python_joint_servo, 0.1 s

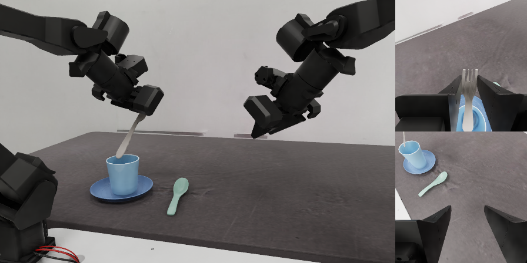R joints 40 71 57 -37 -7 -10, 245 -75 167, 40 50 -77, 79 -62 1, 52. L joints -18 54 47 -30 -1 10, 291 216 198, 76 -23 -61, -39 -91 -15, 19. Camera -333 -52 289, 96 20 -21, 20 -98 0
right.servo_j([0.691, 1.237, 0.989, -0.638, -0.131, -0.173])
right.gripper.move(0.052)
left.servo_j([-0.309, 0.945, 0.812, -0.530, -0.013, 0.176])
left.gripper.move(0.019)

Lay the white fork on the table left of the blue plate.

left.servo_j([-0.289, 0.945, 0.821, -0.549, -0.002, 0.190])
left.gripper.move(0.007)
